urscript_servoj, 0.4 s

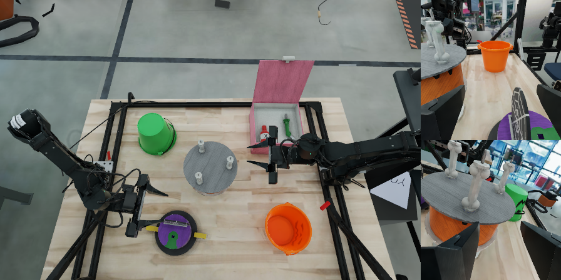R joints -3 58 20 24 3 -19, 36 -118 206, 13 97 -22, 94 -5 34, 41. L joints -43 60 13 36 -38 -7, -134 169 187, -10 -98 -16, -99 11 0, 74. Camera -254 5 919, 44 1 -90, -1 -100 -2
servoj([-0.0600, 1.0049, 0.3482, 0.4207, 0.0592, -0.3320]) # right
rq_move(123) # right
servoj([-0.7582, 1.0517, 0.2274, 0.6317, -0.6550, -0.1207]) # left
rq_move(18) # left

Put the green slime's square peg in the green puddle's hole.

servoj([-0.0812, 0.9606, 0.3645, 0.3150, 0.0647, -0.4086]) # right
rq_move(120) # right
servoj([-0.9065, 1.0840, 0.2256, 0.6233, -0.7990, -0.1827]) # left
rq_move(17) # left
